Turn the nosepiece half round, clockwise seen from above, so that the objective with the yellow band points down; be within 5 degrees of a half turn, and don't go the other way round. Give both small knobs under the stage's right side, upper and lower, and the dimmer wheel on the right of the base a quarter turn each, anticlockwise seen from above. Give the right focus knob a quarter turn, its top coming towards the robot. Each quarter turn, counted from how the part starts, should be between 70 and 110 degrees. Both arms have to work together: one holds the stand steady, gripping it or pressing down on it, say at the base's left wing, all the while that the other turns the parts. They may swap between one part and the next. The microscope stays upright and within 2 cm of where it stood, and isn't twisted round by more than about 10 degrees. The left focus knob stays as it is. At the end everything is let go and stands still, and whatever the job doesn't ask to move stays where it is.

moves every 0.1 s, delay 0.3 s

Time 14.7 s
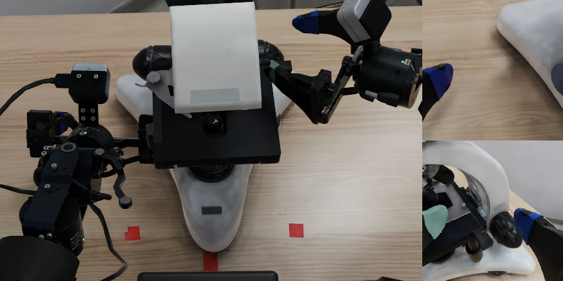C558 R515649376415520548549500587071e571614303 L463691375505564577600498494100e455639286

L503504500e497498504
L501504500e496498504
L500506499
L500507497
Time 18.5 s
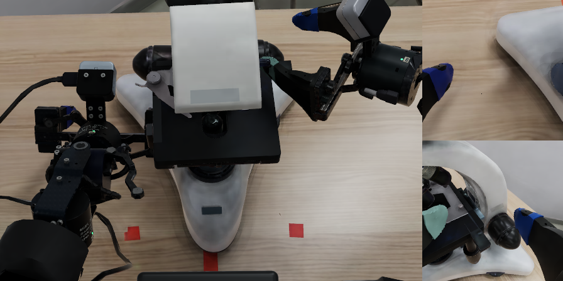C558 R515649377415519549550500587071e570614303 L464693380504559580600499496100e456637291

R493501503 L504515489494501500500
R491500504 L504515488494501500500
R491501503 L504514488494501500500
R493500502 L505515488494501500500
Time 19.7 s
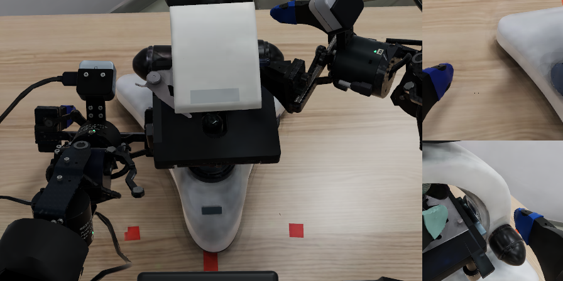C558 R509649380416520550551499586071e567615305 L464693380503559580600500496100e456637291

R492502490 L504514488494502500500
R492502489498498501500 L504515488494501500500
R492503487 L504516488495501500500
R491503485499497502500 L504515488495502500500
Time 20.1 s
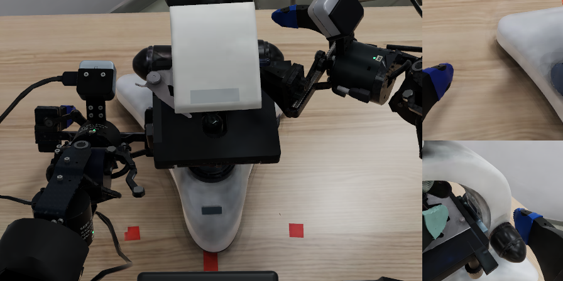C558 R509649379417520552553498585070e569615304 L464693380503559580600500496100e456637291

R490504485499497502500 L504514488494501500500
R489503486498497501500 L504514488494501500500
R489504485498498501500 L504514488494501500500
R488504485499499502500 L504514488494502500500
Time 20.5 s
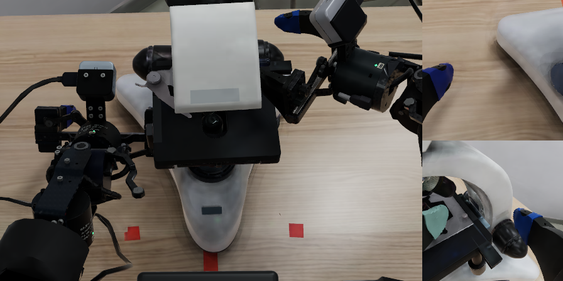C558 R510649377418520554555498584070e570616302 L464693380503559581600500496100e456637291

R487505483498499502500 L504514488494502500500
R486505483498499501500 L504514488494501500500
R486504484498498501500 L504514488494501500500
R486505484498500502500 L505514488494502500500
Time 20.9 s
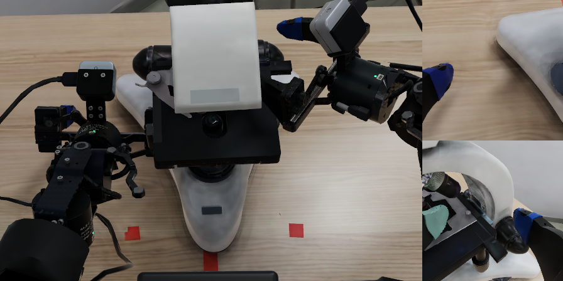C558 R510650375421519558559498581070e572616299 L464693380503559581600500496100e456637291

R486505484498503502500 L504514488494502500500
R485506484498504501500 L504515488494501500500
R485505484498502501500 L504515488494501500500
R486504486498499502500 L504515488494502500500
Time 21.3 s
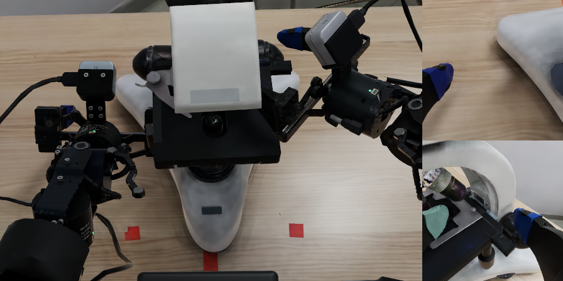C558 R510651373425519563564498577069e574617297 L464693380503559581600500496100e456637291

R487503488498496502500e497506495 L505514488494502500500
R488502491498496501500 L504513488494501500500
R489502492498496501500 L504513488494501500500
R490501493499496501500 L504513488494502500500
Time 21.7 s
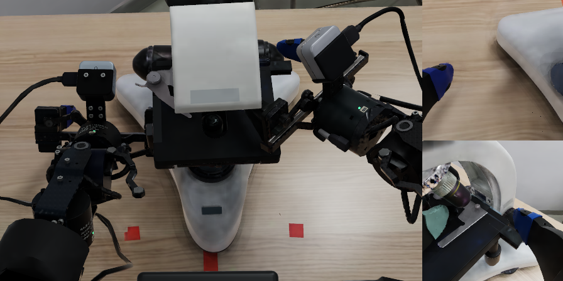C558 R509651371430519569570498572069e575618294 L464693380503559581600500496100e456637291

R490501493499497501500 L504514488495502500500
R491501494499497501500 L504514488495502500500
R493501495 L504515488495502500500
R495500497 L504515488495502500500
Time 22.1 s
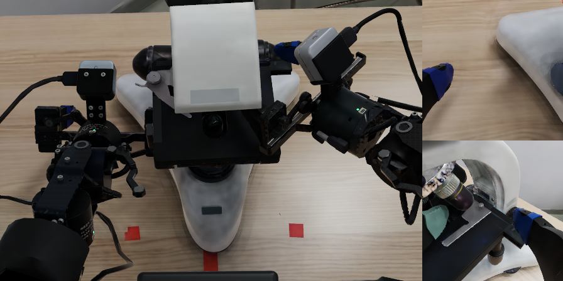C558 R508652370429520568569499572069e574619293 L464693380503559580600500497100e456637291

R497500498 L504514488494501500500
L504513488494501500500
L504513488494502500500
L504514488494502500500
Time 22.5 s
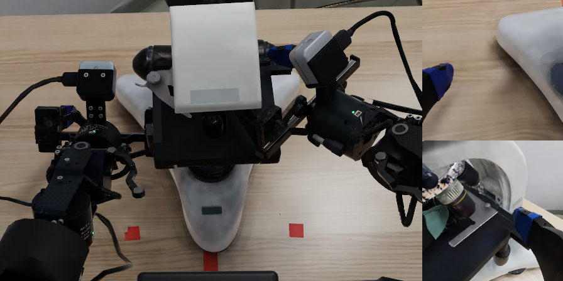C558 R507652369428520566567499574069e574619293 L464693380503559581600500496099e456637291

L504515488495502500500
L504515488495502500500
L504514488494502500500
L504513488494501500500
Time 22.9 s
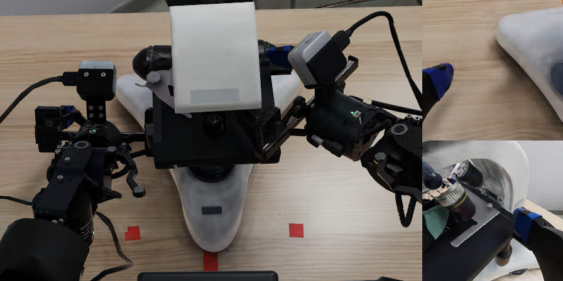C558 R506652369427520566567500574069e574619293 L464693380503559580600500497099e456637291

L504513488494501500500
L504514488494502500500
L504514488495502500500
L504515488495502500500
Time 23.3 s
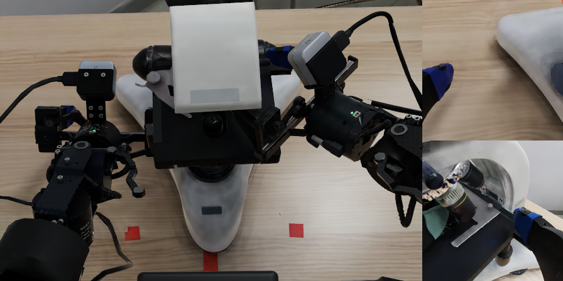C558 R506652369427520566567500574069e574619293 L464693380503559580600500497099e456637291

R510500497 L504516488495502500500
R519500494500498500500 L504515488494501500500
R524498498500492500500 L504513488494501500500
R529497508501489498500 L504512488494501500500
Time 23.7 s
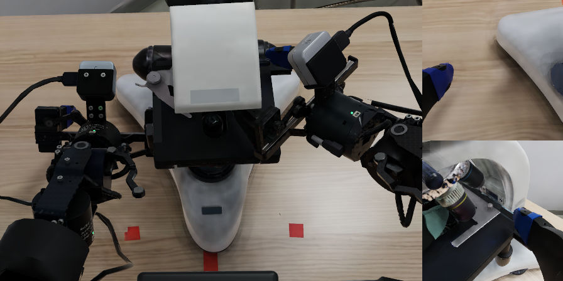C558 R506652369427520566567500574069e574619293 L464693380503559581600500496099e456637291

R527495522501494497500 L504513488494501500500
R520494528501499497500 L504514488494502500500
R511494524502500499500 L504514488495502500500
R510496518 L504513489495502500500
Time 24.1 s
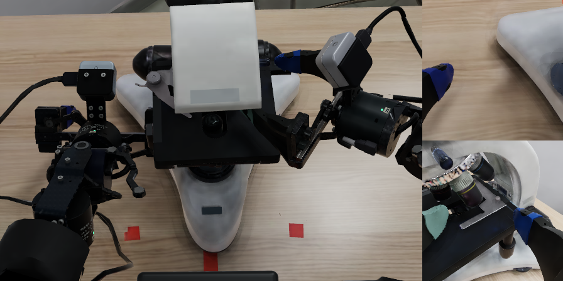C558 R510651364417518552554502584070e576617294 L464693380503559580600500497099e456637291

R510498516501503498500 L504512489495502500500
R507498515 L504512489494502500500
R506497515 L504512489495502500500
R506497516502503499500 L504513489495502500500
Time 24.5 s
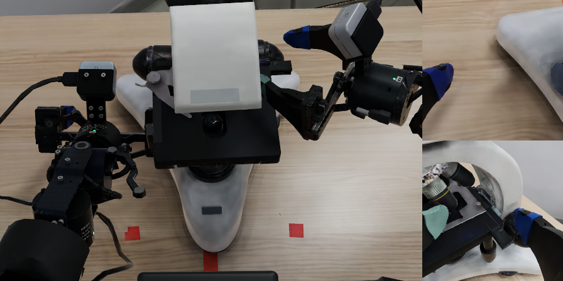C558 R513650372415519549550502587070e573616299 L464693380503559580600500497099e456637291

R504497516502503499500 L504514489495502500500
R503497516502502499500 L504514489495502500500
R503498513 L504513489495502500500
R504498509 L504512489495501500500
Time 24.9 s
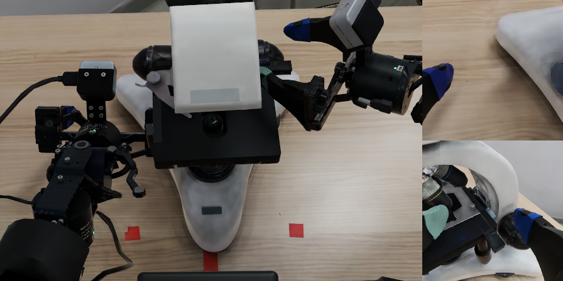C558 R513650374414520547549502587070e571616302 L464693380503560580600500497099e456637291

R505499506 L504513489495501500500
R505498505 L504513489495502500500
R505498505 L504513489495502500500
R506499505 L504514489495501500500
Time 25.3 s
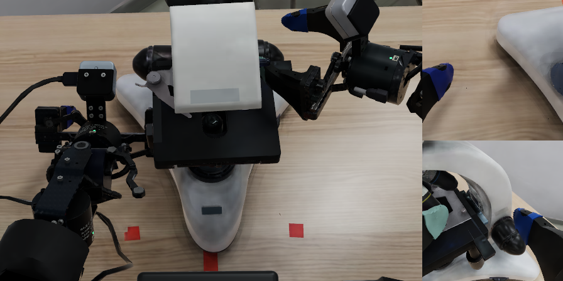C558 R513649377414519548549501587070e568616304 L464693380503559580600500496099e456637291

R506499505 L504514489495501500500
R505499504 L504513489494502500500
R504499503 L504512488494502500500
R503499502 L504512488494501500500
R502499502 L504512489495502500500
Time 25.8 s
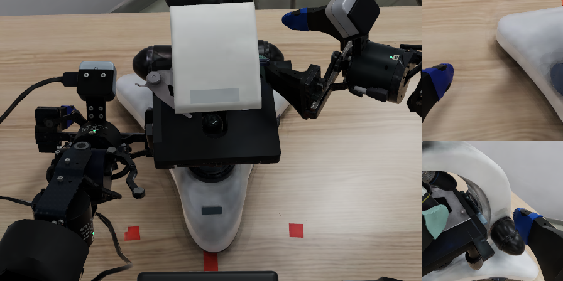C558 R513649378414519548549501587070e568616304 L464693380503559581600500496099e456637291

R502499501 L504513489495502500500
L504514489495502500500
L504514489495502500500
L504514489495501500500
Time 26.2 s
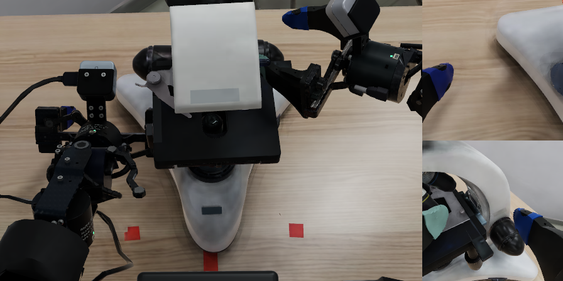C558 R513649378415519548549500587070e568616304 L464693379503560580600500497099e456637290

L504513489495501500500
L504512489495501500500
R497501501 L504512489495501500500
R495500503 L504512489495501500500
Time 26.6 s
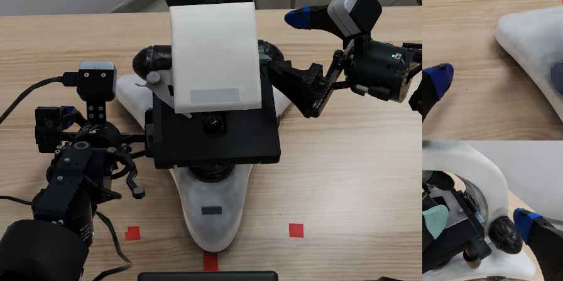C558 R513649378415520549550500587070e568616304 L464693380503560580600500496099e456637290

R492500503 L504513489495502500500
R491499504 L504514489495502500500
R494499503 L504514489495502500500
R494499502 L504513489495502500500
R492500500 L504513489494501500500
R490499499 L504512489494501500500
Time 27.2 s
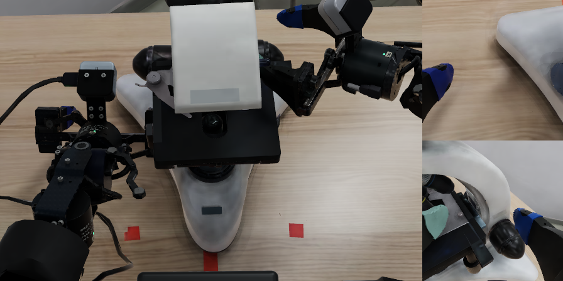C558 R511649379415520549550500587070e567616305 L464693380503559580600500496099e456637290

R491499499 L504512489494501500500
R492499496 L504513489495502500500
R491500492 L504513489495502500500
R491500489 L504514489495502500500
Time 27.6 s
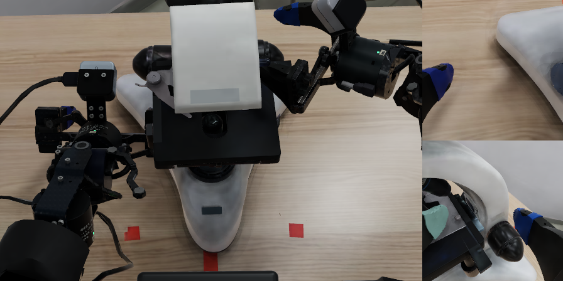C558 R510649380416521550551499586070e567616305 L464693380503560580600500497099e456637290

R489500488499498502500 L504514489495502500500
R489500489499497502500 L504513489495502500500
R488500487499496502500 L504513489495501500500
R488501486499496503500 L504512489495501500500
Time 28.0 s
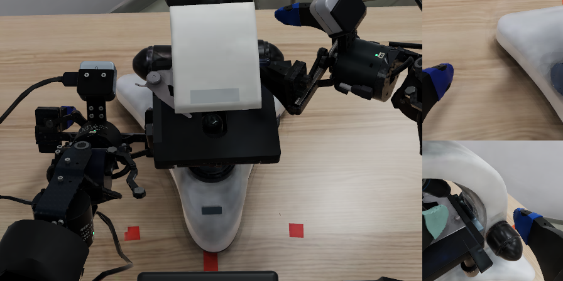C558 R510649380418521553554497584070e568616304 L464693380503560580600500496099e456637290

R487502484498496503500 L504512489495502500500
R487502484498496503500 L504512489495502500500
R487501485499496502500 L504513489495502500500
R486501485499497502500 L504513489495502500500
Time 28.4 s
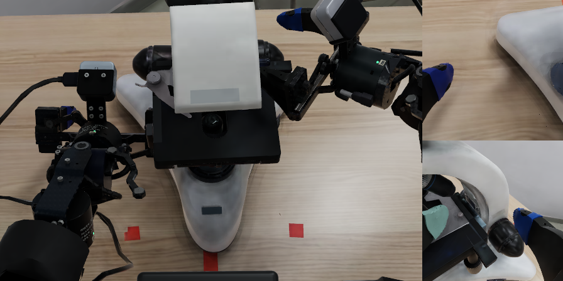C558 R511650378419521555555497583069e570616302 L464693380503559580600500497099e456637290

R486501485499498503500 L504514489495502500500
R486502484499499503500 L504515489495502500500
R486502484499499503500 L504514489495501500500
R486501486498498503500 L504513489494501500500
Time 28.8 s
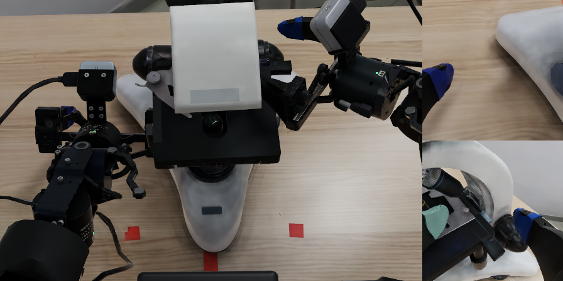C558 R511651376420521556557497582069e572617300 L464693380503559580600500496099e456637290

R486501487498501503500 L504511489494501500500
R487501488499504502500 L504511489494501500500
R487501487500505502500 L504512489495502500500
R487500487500503503500 L504513489495502500500
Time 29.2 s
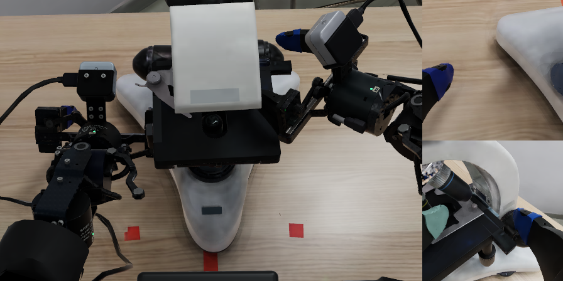C558 R510652373423521560561498579069e573618297 L464693380503559581600500496099e456637291

R488499489499500503500 L504513489495502500500
R489499492499497503500 L504514489495502500500
R491498494499496502500 L504514489495502500500
R492498495500497502500 L504514489495501500500
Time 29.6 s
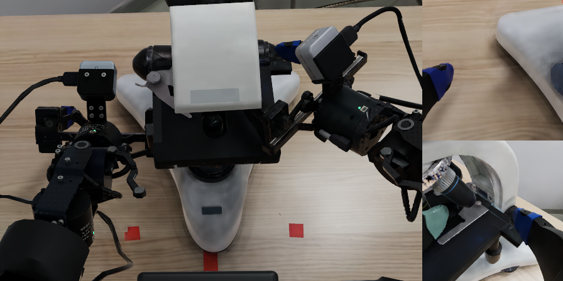C558 R509653371429521567569498573069e574619294 L464693379503560580600500497099e456637290

R492498495500497502500 L504513489495501500500
R493498496500498502500 L504512489495501500500
R493498496 L504512489495501500500
R494498497 L504512489495502500500
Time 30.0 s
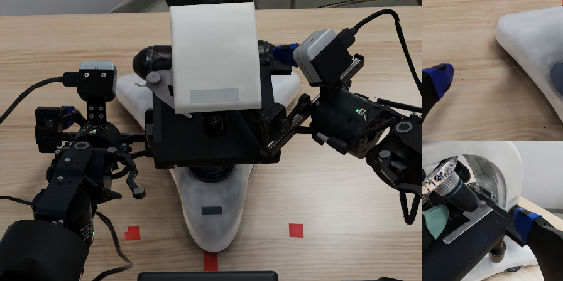C558 R508653370429521567568499573069e574619293 L464693380503559580600500496099e456637290

R495499498 L504513489495502500500
R497500499 L504513489495502500500
L504514489495502500500
L504515489495502500500
